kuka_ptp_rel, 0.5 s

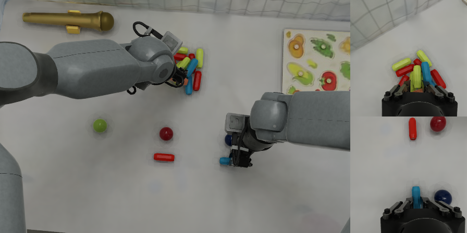R joints 40 61 -123 101 70 -21 -21, 329 -137 18, -17 17 -97, 99 0 -17, 18. L joints -25 -75 101 -74 -123 25 -21, 554 15 29, 30 -20 -93, -54 -84 0, 27. Camera 118 -16 1331, 23 2 -97, 9 -100 0

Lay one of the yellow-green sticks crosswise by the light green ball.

R: PTP_REL {A1 0.37, A2 -0.08, A3 -0.04, A4 0.23, A5 0.07, A6 -0.08, A7 -0.08}
R: GRIP(33.4)
L: PTP_REL {A1 -0.07, A2 -0.08, A3 -0.01, A4 0.02, A5 -0.09, A6 -0.02, A7 0.02}
L: GRIP(0.0)
